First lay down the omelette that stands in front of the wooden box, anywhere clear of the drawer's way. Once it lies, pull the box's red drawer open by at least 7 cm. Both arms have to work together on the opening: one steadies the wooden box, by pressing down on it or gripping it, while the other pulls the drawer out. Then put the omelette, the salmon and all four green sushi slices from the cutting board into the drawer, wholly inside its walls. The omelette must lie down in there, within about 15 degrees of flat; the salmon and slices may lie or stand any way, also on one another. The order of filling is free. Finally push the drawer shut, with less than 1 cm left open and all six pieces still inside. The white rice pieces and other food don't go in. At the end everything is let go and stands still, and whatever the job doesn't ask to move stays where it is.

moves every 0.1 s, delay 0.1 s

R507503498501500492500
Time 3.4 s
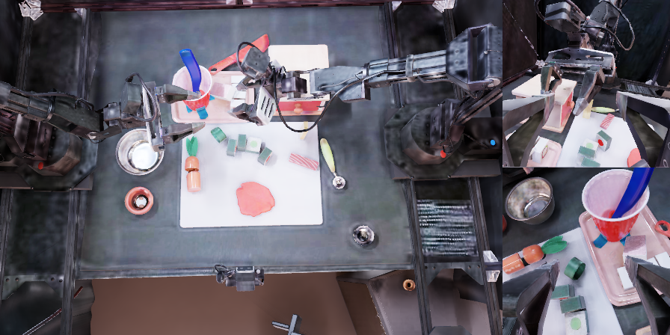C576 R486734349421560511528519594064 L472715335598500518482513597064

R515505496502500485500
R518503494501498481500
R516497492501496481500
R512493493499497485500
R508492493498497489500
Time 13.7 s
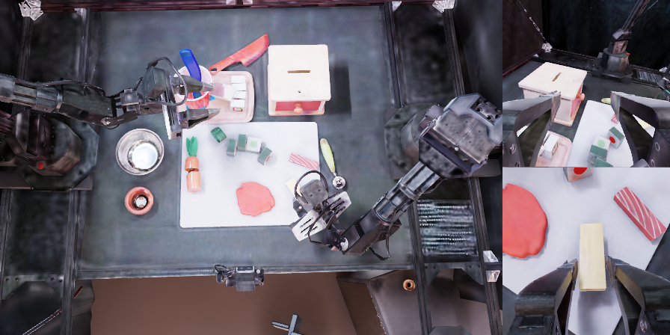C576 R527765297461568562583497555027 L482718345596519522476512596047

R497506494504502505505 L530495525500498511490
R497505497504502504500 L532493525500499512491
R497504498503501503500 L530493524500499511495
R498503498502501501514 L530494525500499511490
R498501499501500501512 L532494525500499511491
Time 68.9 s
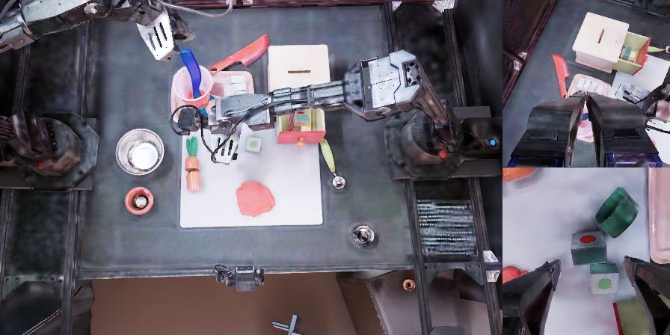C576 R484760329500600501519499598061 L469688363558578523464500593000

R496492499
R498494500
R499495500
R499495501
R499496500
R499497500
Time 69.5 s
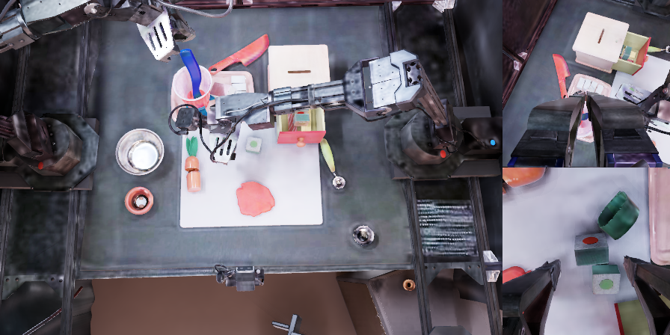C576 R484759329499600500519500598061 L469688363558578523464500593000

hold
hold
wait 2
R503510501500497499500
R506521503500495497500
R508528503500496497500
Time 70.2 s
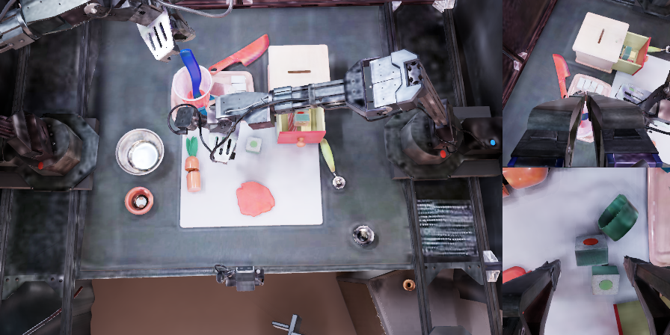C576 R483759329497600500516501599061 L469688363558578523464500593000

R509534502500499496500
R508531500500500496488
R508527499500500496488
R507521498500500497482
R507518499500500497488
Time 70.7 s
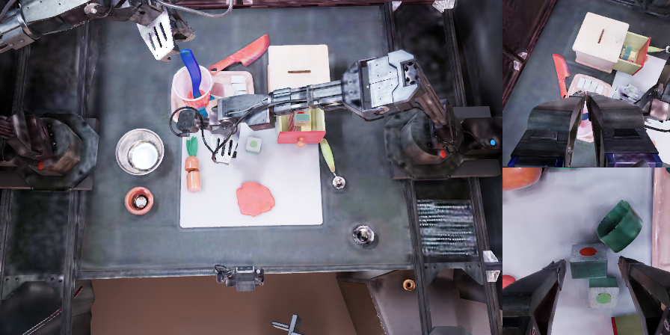C576 R483764330495600500515501599042 L469688363558578523464500593000

R507515499500500496480
R507513498500500496485
R505509498500500497490
R503505499500500498490
R505494499500506499490
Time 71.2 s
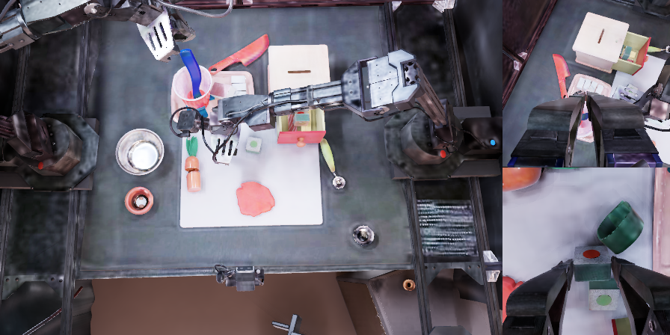C576 R483764330496600500515501599035 L469688363558578523464500593000

R508482500500511499490
R511474500500516499490
R514473501500519499490
R515474501500521498490
R516476502500521498490
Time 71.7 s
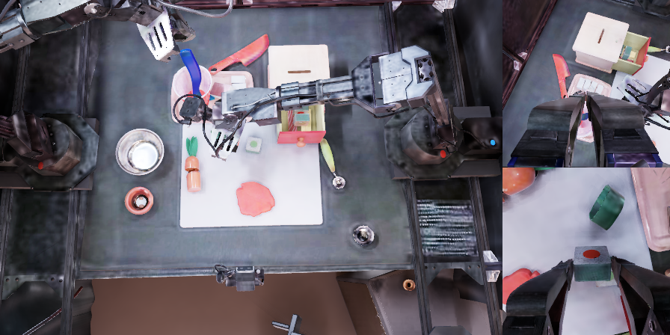C576 R486753330495600500539502592035 L469688363558578523464500593000

R519479503500521497490
R522482505500521497490
R528488505500521497490
R532493506500521497490
R534497507500521497490
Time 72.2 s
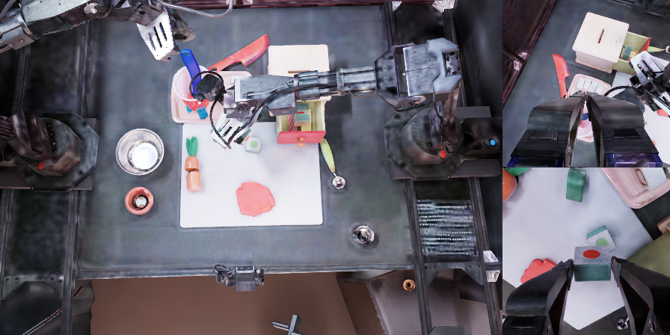C576 R495742332496600501570502572035 L469688363558578523464500593000

R535499506500521497490
R534499506500521497490
R535500506500521497490
R534500507500521497490
R534500507500521497490
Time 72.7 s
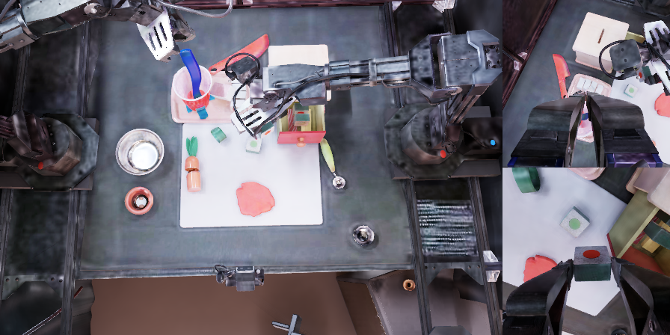C576 R507738335497600502588502548035 L469688363558578523464500593000

R535501507500521496490
R535502506500521496490
R535503506500521496490
R533503506500520496490
R525506504500514496490
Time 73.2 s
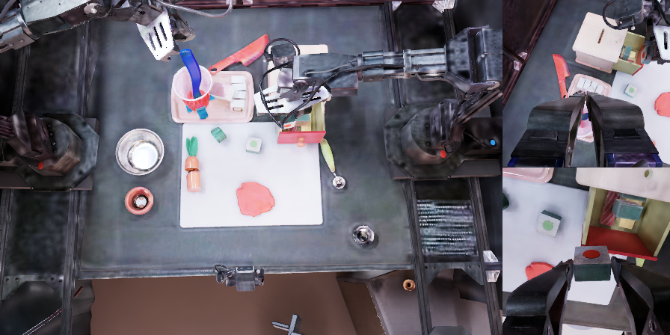C576 R520733338496600502599503515035 L469688363558578523464500593000

R521511504500510495490
R520515503500509494490
R520516503500509494490
R517516503500507494490
R512518502500504495490
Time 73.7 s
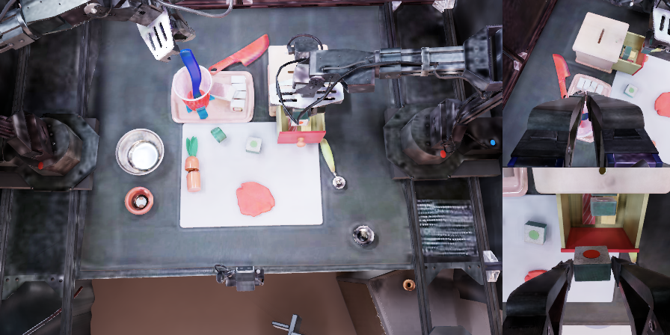C576 R526734339498600502600502503035 L469688363558578523464500593000

R508519502500502496490
R506520501501501496490
R505520501501501496490
R506520500500501496490
R506518500500501496490
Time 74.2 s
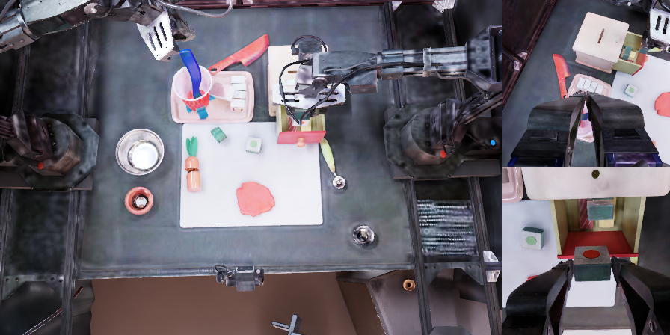C576 R526736340497600503600503501035 L469688363558578523464500593000

R506516500500501495490
R506514500500500495490
R506514500500500495490
R506514500500500495490
R506514500500500495490
R505512499500500495490
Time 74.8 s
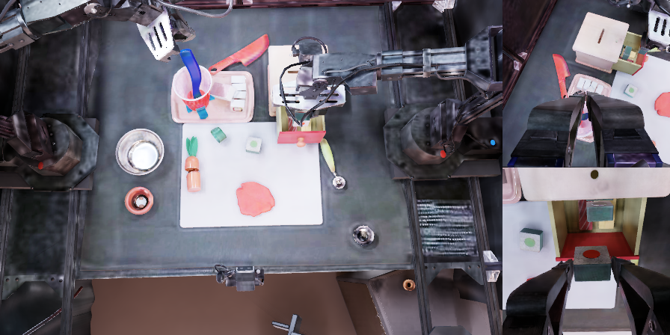C576 R527739340499600503600501501035 L469688363558578523464500593000

R503508499500500497490
R502504500
R501502500
hold
hold
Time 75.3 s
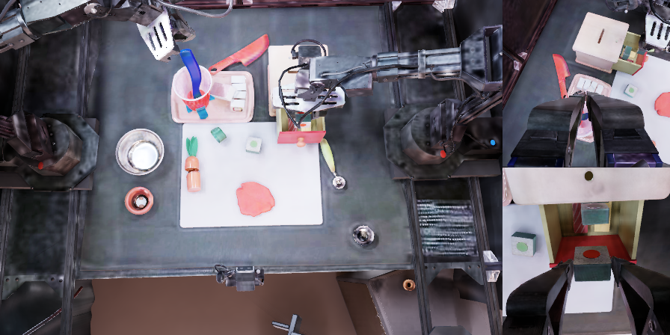C576 R528740340501600503600499501035 L469688363558578523464500593000

hold
R503513502499500499490
R506527505499500497490
R504533504
R501532503
R499530498
R498529496
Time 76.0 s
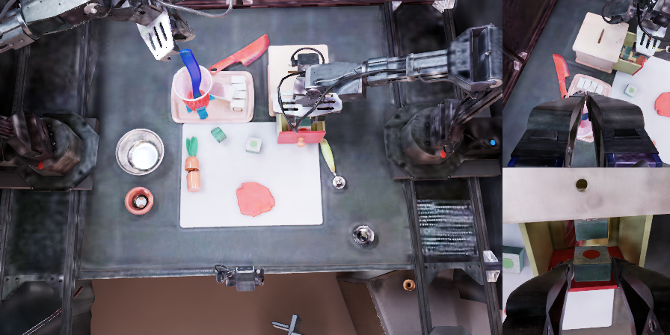C576 R529754341504600502600496500035 L469688363558578523464500593000

R498522497500499501508
R497516497
R498510498500499501514
R499505499500499501509
R496498499501499502500
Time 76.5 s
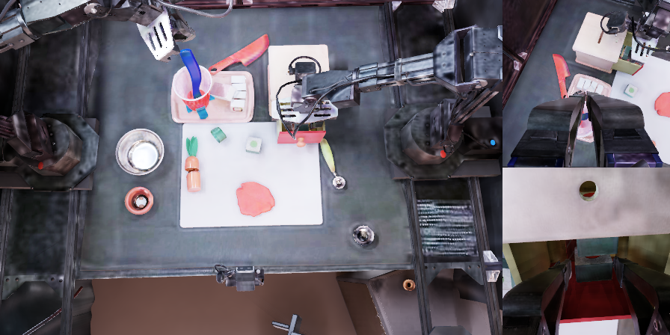C576 R529760341503600502600497500046 L469688363558578523464500593000

R492493500501499504500
R492477499501500505500
R492461497501500505500
R486453493504501504500
R480455491506502503500
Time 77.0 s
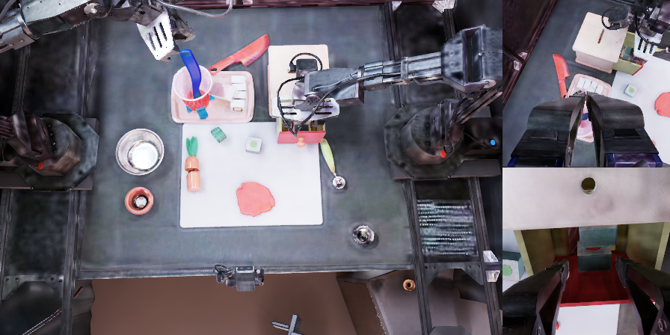C576 R527752340501600504600499499045 L469688363558578523464500593000

R470465487508503502506
R463473487510504501506
R468483489508503500500
R466490489508502500506
R461493489509504501505
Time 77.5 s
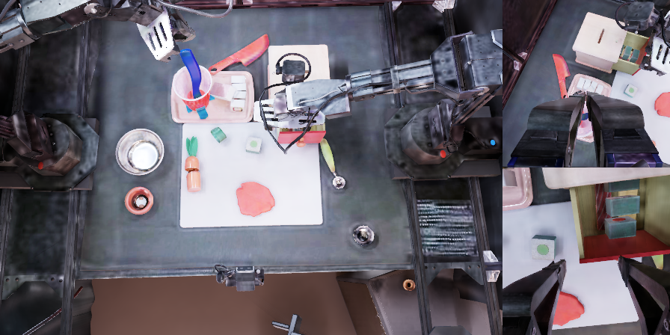C576 R515743335503599517600499492052 L469688363558578523464500593000

R463495489509503501500
R465503489510503500505
R465511490511505499505
R474509492509503500500
R482512495507502500500
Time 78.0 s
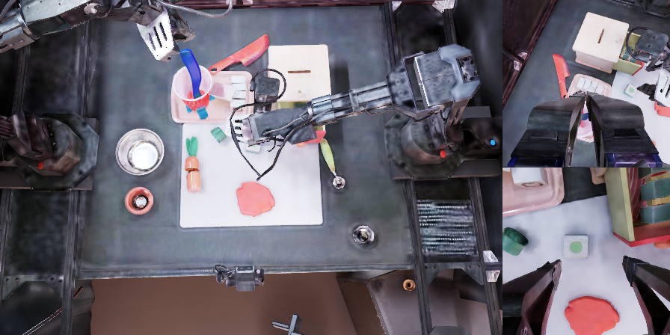C576 R502748331507595531599498485059 L469688363558578523464500593000

R487514498506502500500
R490515499505502500500
R491512498504501501500
R492504497502501502500
R493502498502500502500
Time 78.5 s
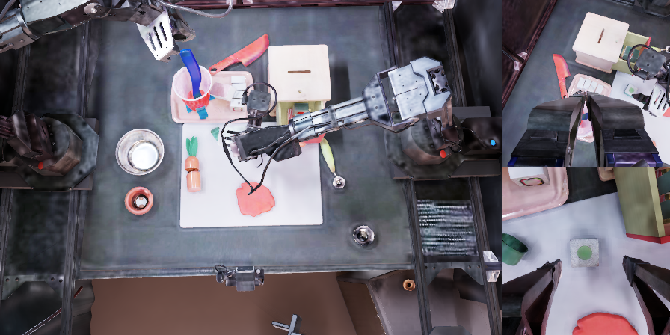C576 R500757331511592538598496481059 L469688363558578523464500593000

R493502498
R494502498
R494502498
R495501499
R496503499
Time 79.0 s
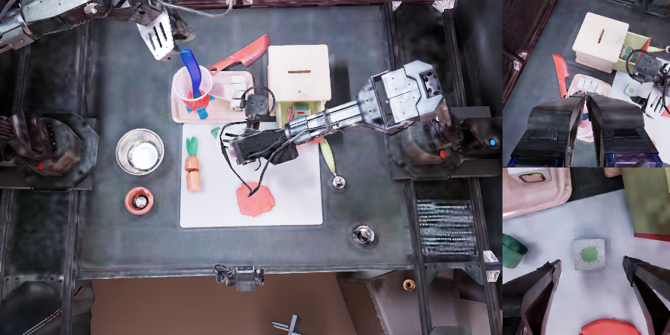C576 R499760331510592538598497481059 L469688363558578523464500593000

R497503499501499501500
hold
R499498499
R499495499
R498495498
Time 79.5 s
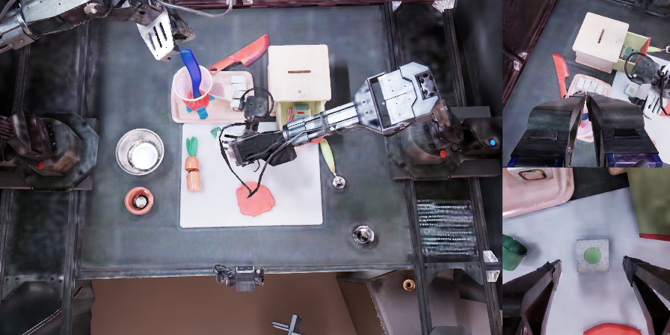C576 R498762331510591539598498481059 L469688363558578523464500593000

R498495498
R499496499
R499496500
R499496500
R499496500
R499496500
R499497500
hold
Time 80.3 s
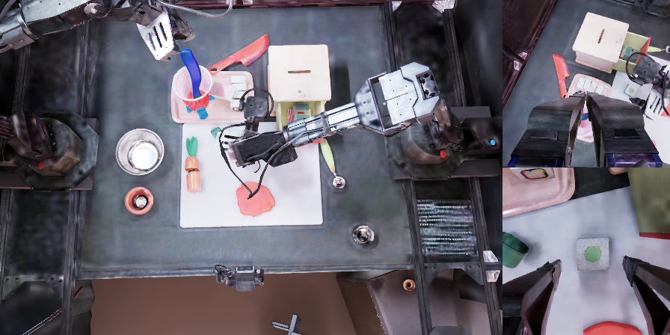C576 R498761331509591539598498481059 L469688363558578523464500593000

hold
hold
R505509504500501499500
R510519508501503497500
R510525509501503497500
R508529509
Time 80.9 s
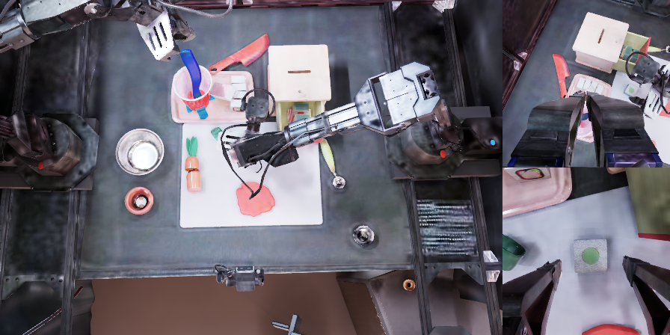C576 R500763331510591540598498480059 L469688363558578523464500593000

R505526508500501498491
R504521506500500498491
R504515505500500498483
R504512504500501498488
R503509503500501498479
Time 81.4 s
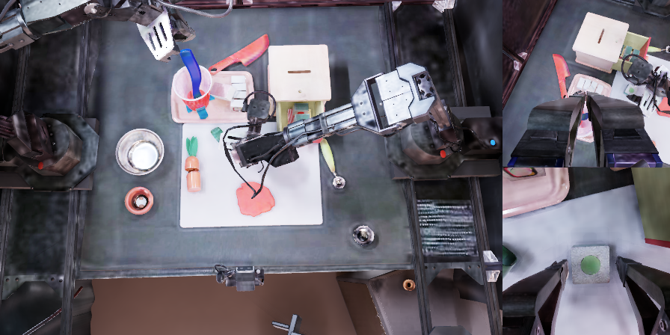C576 R499768332508592539598499481040 L469688363558578523464500593000

R503507503500501498485
R500504503500500499490
R497500502500500500490
R496483501500500501490
R495467501
R497455502499499501490
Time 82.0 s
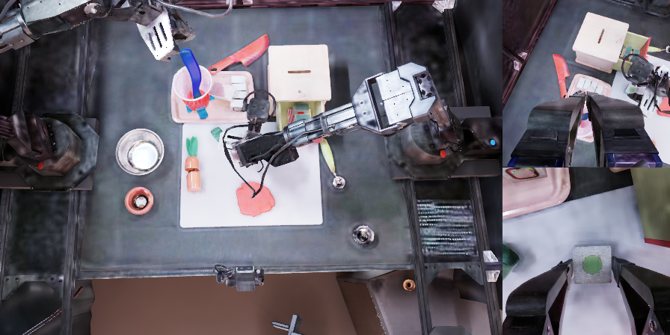C576 R499761332508591540598500481035 L469688363558578523464500593000

R500452503
R512455507500497500490
R522458511500495498490
R531470515500494497490
R537484519500494497490
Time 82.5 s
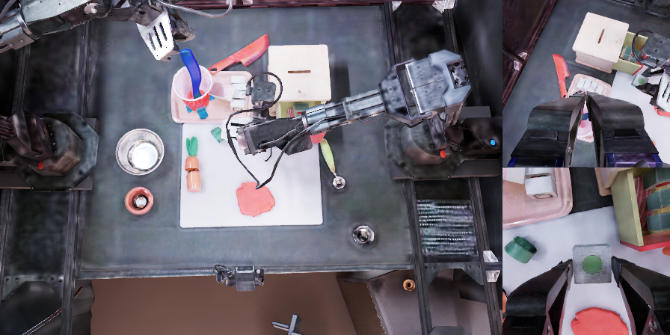C576 R504744334506592539599499487035 L469688363558578523464500593000

R535491519501495498490
R534498518501495498490
R533503516500495497490
R529506515500496497490
R525507514500498497490
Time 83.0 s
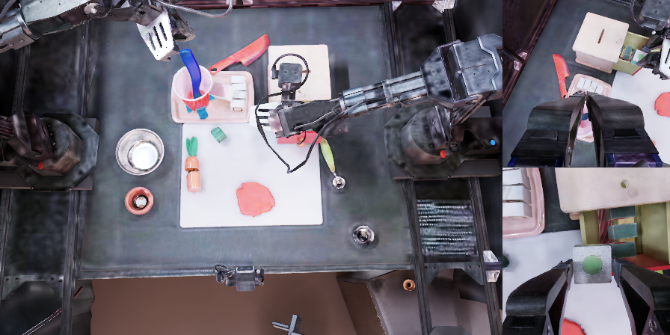C576 R520740342504592540600498495035 L469688363558578523464500593000

R520507511500498498490
R514507509
R511507508500498498490
R511508507500497498490
R510507507
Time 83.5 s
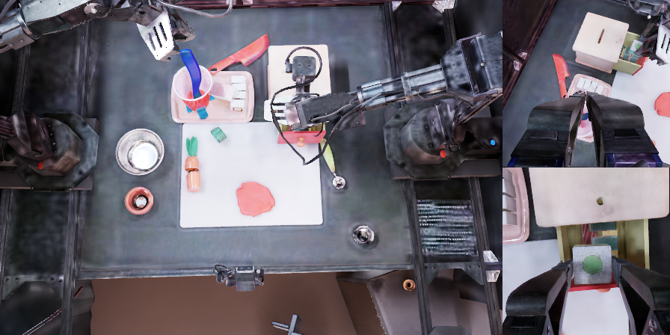C576 R525741344502592540600498498035 L469688363558578523464500593000

R509507507501498499490
R509507507500498499490
R509507506500498499490
R508508506
R505507505
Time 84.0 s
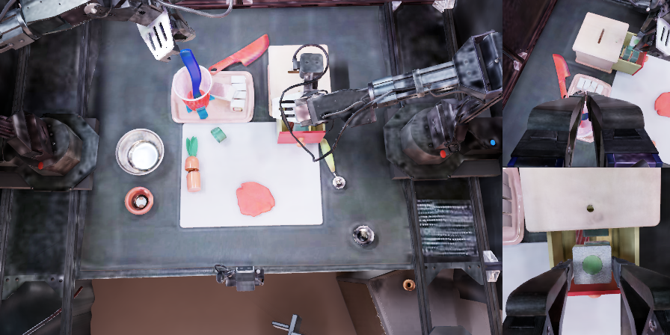C576 R528741346500592540600500501035 L469688363558578523464500593000

R503507503
R502507503
R503507503
R502507503
R501506502
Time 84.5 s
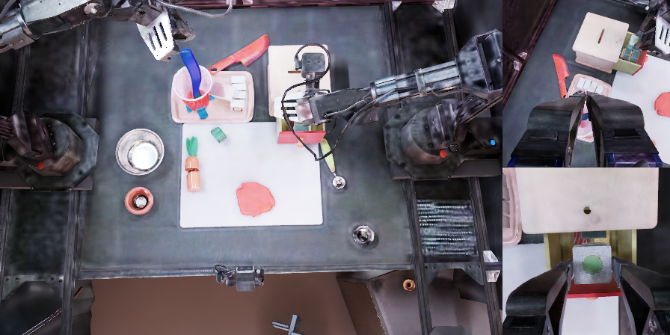C576 R528741346500592540600500501035 L469688363558578523464500593000

R501505501
R501504501
R500503500
R500502500
hold
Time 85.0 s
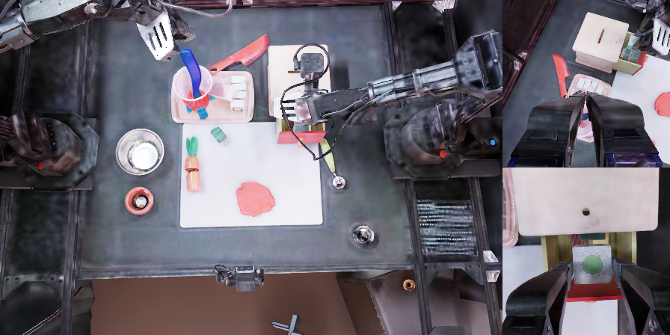C576 R528742347501592540600498501035 L469688363558578523464500593000

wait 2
R502512498
R502524495500500498490
R501527492
R499523491
R498516491500499501508
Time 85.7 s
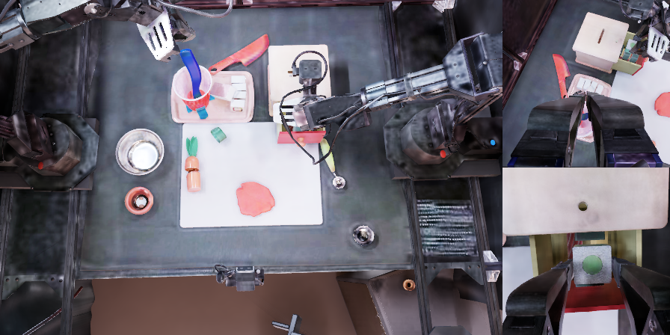C576 R529751345504592540600496500035 L469688363558578523464500593000

R498512494
R499507496500499501514
R499504498500500500510
R497499498500500502500
R493494497500500503500
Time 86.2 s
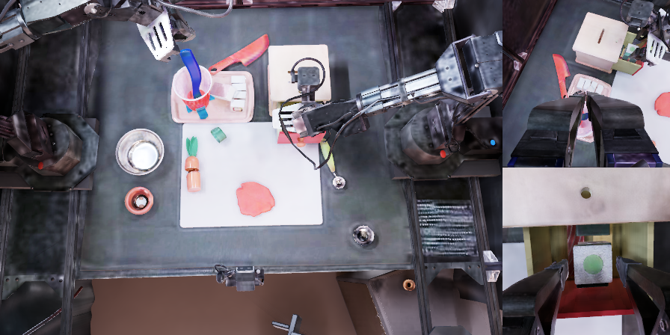C576 R529754345502592540600497501046 L469688363558578523464500593000

R492476489504499505500
R491460480507499506500
R493463480508499505500
R497476485508499502500
R500486492508501500500
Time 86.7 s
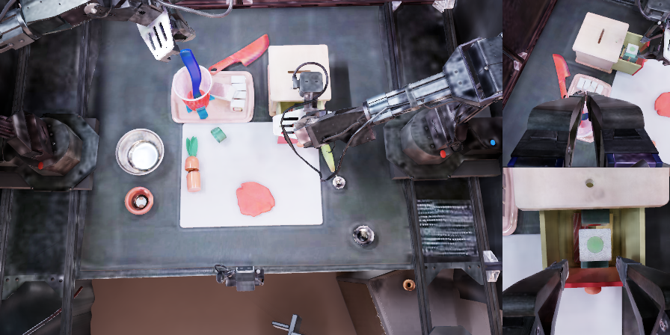C576 R528745340500587549600499502046 L469688363558578523464500593000

R501488493508501499500
R499492494505500499500
R497495495
R496496497
R495496497
